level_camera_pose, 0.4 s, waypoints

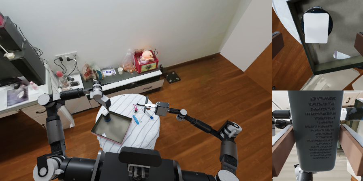R 110 911 556, -99 0 16, 0 100 0, 43. L -237 958 570, 1 100 -1, 82 -2 -58, 73. Camera 1165, 2 78 62, 100 -3 0
R527728389401500516500600500043 L441740392501600499582498442073

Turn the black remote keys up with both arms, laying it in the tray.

R527728389401500516500600500000 L464745383531592475570460441074
